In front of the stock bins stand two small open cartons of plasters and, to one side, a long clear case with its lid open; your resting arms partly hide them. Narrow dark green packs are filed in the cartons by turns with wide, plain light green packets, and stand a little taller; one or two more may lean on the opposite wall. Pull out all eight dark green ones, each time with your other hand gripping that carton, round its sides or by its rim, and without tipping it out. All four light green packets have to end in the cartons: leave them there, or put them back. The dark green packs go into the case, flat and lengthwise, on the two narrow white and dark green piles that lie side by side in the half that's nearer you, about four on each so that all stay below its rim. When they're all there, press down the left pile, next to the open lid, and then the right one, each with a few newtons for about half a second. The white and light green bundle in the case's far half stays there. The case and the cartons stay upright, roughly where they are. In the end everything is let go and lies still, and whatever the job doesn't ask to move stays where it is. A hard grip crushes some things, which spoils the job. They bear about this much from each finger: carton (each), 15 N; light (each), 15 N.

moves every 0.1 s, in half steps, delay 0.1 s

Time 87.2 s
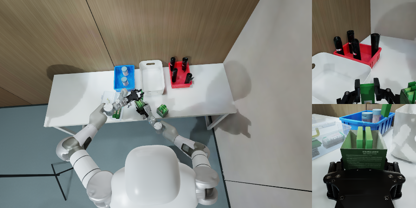C566 R467806384444525579419501442065e563756288 L477758394580514559559501420023e394717286

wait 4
R500500500500500500514 L470504496496494507508
R501500498500500500506 L439508493489488514500
R501500498500500500505 L451502496492490509500
R513502482 L454506495491488511500
R524502468 L444520492485484517500
R524506465 L440514494489486514500
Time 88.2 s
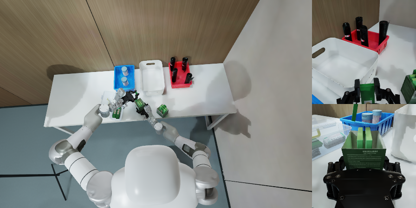C566 R470806381444525579419500442071e566757286 L464762392570529565568500427024e389712281

R523502455 L448516494487486513500
R528502440 L446524493482482517500
R523504451 L461514495488488512500
R526504453500496500500 L470512496489490510500
R535500446 L465520495485486512500
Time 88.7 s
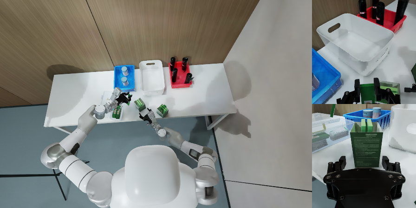C566 R475806371443525579419500441071e576758281 L453766391558544568576501435024e385708277

R545504438498496499500 L463518496485486512500e493498489
R525502455 L476510497491492506500e495502492
R534502464500496500500 L472518497486486508500
R545498457 L458532493477480514500
R559504457500496500500 L455532493475478518500
